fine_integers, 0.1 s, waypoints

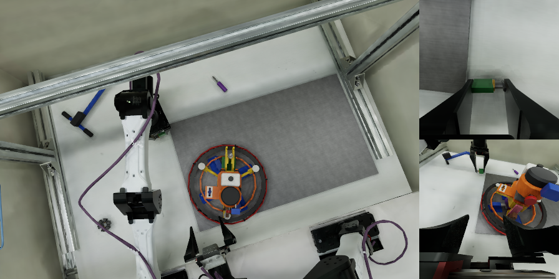R 148 106 83, 99 7 -14, 8 -99 11, 85. L 470 174 36, 4 -1 -100, -15 99 -1, 41. Camera 233 70 956, 18 -5 -98, -28 -96 0
14848,10553,8315,23347,2145,20420,8542,47050,17400,3588,-2351,30903,-182,4143

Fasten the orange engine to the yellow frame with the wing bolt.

14841,10517,8354,23441,2031,20324,8592,46952,17554,3291,-2212,30968,-138,0
